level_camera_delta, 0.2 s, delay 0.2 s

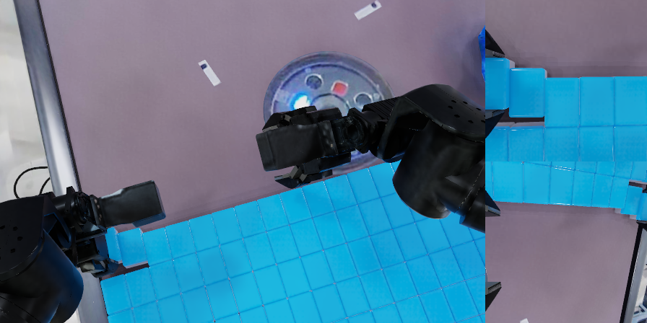R 53 837 306, -53 84 14, -24 -30 93, 66. L -208 895 177, 12 99 3, 27 0 -96, 51. Camera 925, 0 94 33, 100 0 0

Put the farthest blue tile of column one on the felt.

R500500500500500500499 L499467502500500500487
